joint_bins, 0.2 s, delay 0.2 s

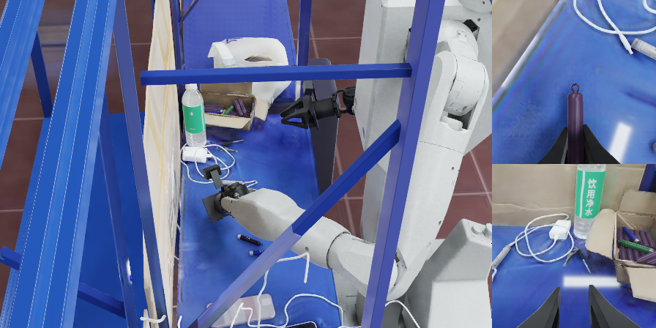R joints 54 -4 -4 128 -6 2 0, 298 -254 113, 97 0 -25, 0 -100 0, 23. L joints 23 40 -55 -98 26 37 23, 509 23 35, 27 -61 -75, -90 -43 2, 12. Camera 503 1522 1564, -4 -74 -68, -100 5 0

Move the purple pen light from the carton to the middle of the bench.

128 128 128 128 128 128 128 64 128 128 127 130 127 126 128 0
